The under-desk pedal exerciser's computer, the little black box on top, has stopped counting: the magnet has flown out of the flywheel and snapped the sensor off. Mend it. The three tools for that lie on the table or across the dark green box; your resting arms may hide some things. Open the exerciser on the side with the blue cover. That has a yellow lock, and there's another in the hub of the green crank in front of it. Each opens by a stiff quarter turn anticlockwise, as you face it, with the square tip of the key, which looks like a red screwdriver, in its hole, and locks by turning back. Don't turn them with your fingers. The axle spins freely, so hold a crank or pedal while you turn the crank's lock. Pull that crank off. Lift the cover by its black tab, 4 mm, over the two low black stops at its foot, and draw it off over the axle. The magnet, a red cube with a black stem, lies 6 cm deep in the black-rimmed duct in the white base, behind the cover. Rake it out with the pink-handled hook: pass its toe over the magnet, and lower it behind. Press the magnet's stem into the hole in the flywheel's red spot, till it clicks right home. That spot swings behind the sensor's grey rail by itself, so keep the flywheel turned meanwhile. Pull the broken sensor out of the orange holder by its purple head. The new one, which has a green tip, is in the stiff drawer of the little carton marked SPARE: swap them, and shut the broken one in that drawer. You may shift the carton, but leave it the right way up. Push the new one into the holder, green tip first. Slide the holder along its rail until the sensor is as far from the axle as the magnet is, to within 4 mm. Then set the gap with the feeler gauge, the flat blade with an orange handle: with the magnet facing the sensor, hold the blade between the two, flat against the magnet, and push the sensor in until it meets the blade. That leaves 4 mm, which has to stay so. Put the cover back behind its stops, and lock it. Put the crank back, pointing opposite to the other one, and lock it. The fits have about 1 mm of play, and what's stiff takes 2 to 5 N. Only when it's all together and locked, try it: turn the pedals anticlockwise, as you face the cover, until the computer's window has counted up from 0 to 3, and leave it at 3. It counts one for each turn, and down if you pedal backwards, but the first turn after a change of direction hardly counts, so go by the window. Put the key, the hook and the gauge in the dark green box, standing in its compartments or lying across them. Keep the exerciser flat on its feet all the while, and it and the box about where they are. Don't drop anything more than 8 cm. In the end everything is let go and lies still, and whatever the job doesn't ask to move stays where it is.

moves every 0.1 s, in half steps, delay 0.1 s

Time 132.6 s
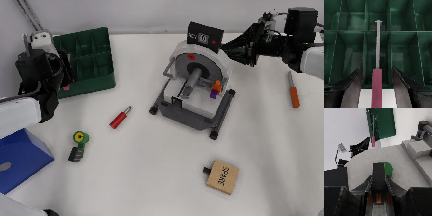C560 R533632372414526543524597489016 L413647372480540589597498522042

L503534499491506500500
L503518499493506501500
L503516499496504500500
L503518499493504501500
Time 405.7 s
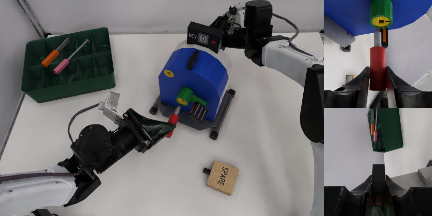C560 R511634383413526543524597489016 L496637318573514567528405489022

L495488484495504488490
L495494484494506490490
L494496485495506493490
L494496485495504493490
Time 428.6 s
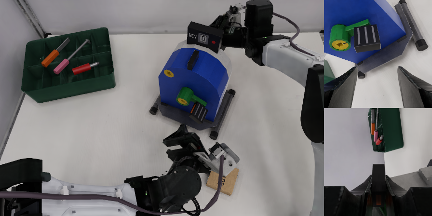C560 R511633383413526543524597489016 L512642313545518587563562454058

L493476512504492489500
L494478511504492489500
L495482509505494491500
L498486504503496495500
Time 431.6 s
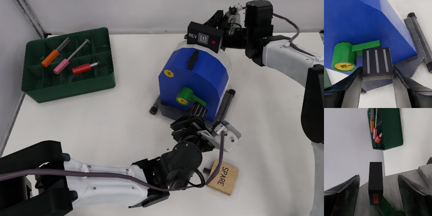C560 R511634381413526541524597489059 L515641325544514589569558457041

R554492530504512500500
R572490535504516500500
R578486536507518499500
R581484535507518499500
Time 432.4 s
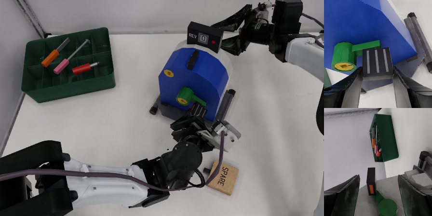C560 R534633390420526555521597485059 L515641325544514589569558457041

R549476515508510498500
R541474513508508498500
R535474510510508499500
R534474509510508499500
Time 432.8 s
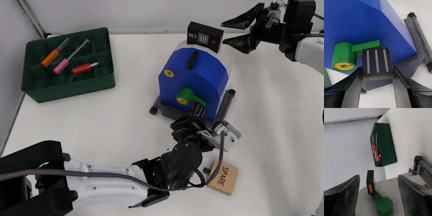C560 R540633392423526558520597484059 L515641325544514589569558457041

R529472509510506499500
R527474505508506498500
R525474505508506498500
R527474505508506498500
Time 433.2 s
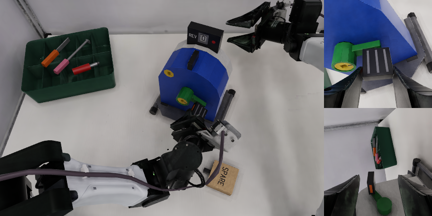C560 R543633393424525560519597484059 L515641325544514589569558457041

R522474505508504498500
R519474503508504498500
R512474502508502498500
R508474502508502498500
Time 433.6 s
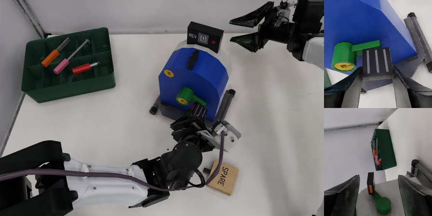C560 R545633393425525561519597484059 L515641325544514589569558457041

R506474501508502498500
R506474501508502498500
R506474501508502498500
R506476501508502498500
R506480501506502497500
R504488502
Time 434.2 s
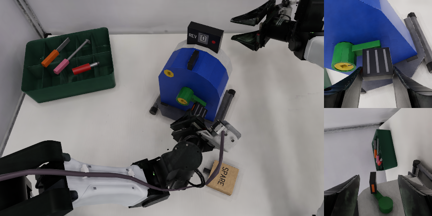C560 R546630393425524562519597486059 L515641325544514589569558457041

hold
R499506502
R499508502
R499508502
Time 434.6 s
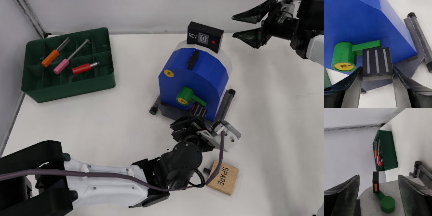C560 R546629393426523563520597488059 L515641325544514589569558457041

R499508502
R497506501
R497506501
R498506499
R498506499
R498506499
R498504499
R498506499
R500504500
R500504500
R500504500
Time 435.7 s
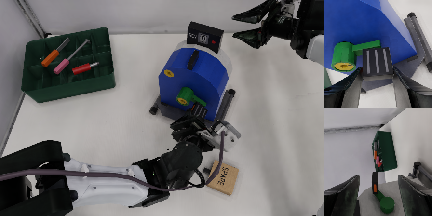C560 R546629394426524563521597487059 L515641325544514589569558457041

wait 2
L501484498495498493490
L503466495491496484490
L502450496488496475490
L498434499485496469490
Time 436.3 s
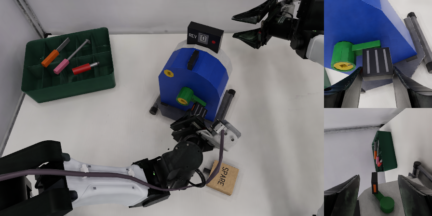C560 R546629393426524563521597487059 L516640325544515589570556456041

L490422501485496465490
L481420506485494465490
L468430512485494465490
L458442518483492468490
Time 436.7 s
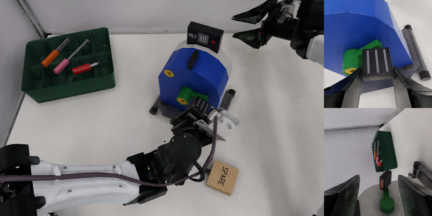C560 R546629393426524563521597487059 L515630325546513588578541453041

L450456521482492470490
L444464524482492470490
L437478527482490470490
L435488528481490469490
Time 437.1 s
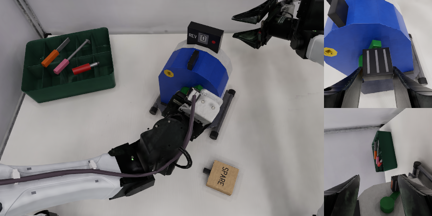C560 R546629393426524563521597487059 L510623328546513588584525452041

L433506527481492469490
L435518526481492469490
L435536526481494472490
L439548524482494474490
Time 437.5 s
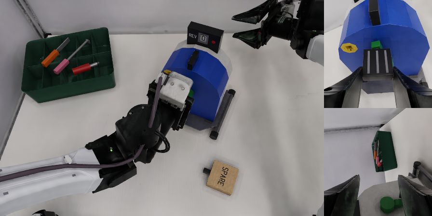C560 R546629393426524563521597487059 L501622333545512588588509454040

L456544514486496481490
L468548508491498488490
L483544502493500492490
L484546500497500494490
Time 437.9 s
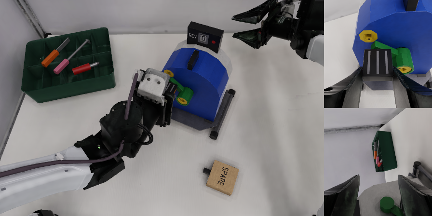C560 R546629393426524563521597487059 L495627336544513589590501456040

L486544501
L491540500
L495534497
L497530496
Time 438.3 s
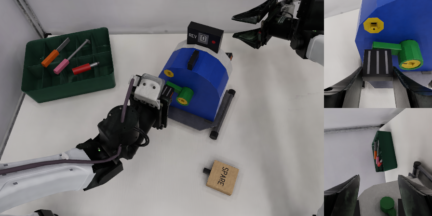C560 R546629393426524563521597487059 L493632337544513589590501456040

L497530496
L497528496
L496526498
L496520498
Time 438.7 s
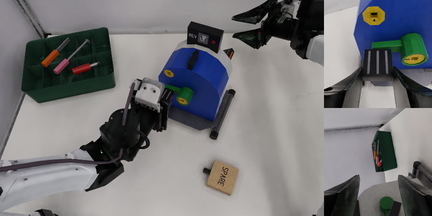C560 R546630394426524563521597487059 L493636337544514589590501456040

L496512498
L497506496
L497502496
L497502496
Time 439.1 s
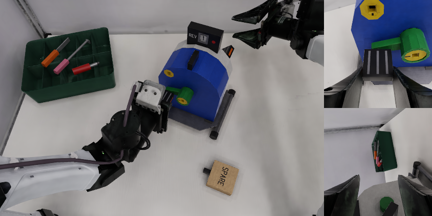C560 R546629394426524563521597487059 L493638337544515589589501455040

L497502496
L497502496
L497502496
L497502496
